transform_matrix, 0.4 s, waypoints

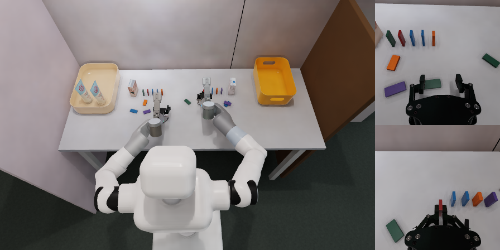R 680 -165 57, 86 1 -51, -1 -100 -3, 6. L 588 87 54, 85 -6 -52, -5 -100 4, 60. Camera -193 -46 1184, 50 -1 -87, -3 -100 -1
right matrix: 0.509 -0.008 0.861 0.680 -0.027 -1.000 0.007 -0.165 0.860 -0.026 -0.509 0.057; gripper: 0.006
left matrix: 0.524 -0.052 0.850 0.588 0.003 -0.998 -0.063 0.087 0.852 0.036 -0.523 0.054; gripper: 0.060

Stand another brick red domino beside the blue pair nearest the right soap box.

right matrix: 0.498 -0.016 0.867 0.689 -0.013 -1.000 -0.011 -0.167 0.867 -0.005 -0.499 0.051; gripper: 0.000
left matrix: 0.541 0.036 0.841 0.587 0.021 -0.999 0.029 0.097 0.841 0.002 -0.541 0.045
